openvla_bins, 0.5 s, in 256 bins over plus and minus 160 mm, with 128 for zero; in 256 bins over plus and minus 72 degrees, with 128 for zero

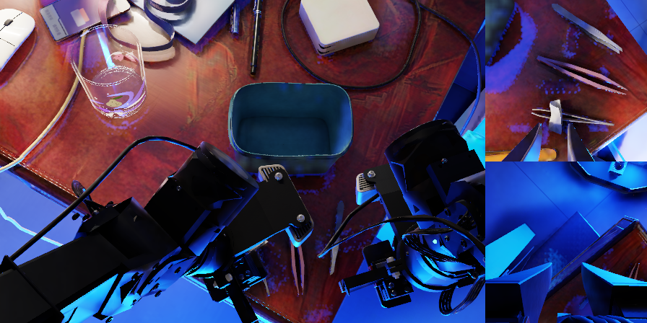R 169 119 646, -3 36 93, -96 25 -13, 31. L 0 93 679, 39 14 91, 43 85 -31, 22. Camera 689, 4 -36 -93

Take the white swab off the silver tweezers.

128 128 128 128 128 128 88 128 129 129 128 128 128 51
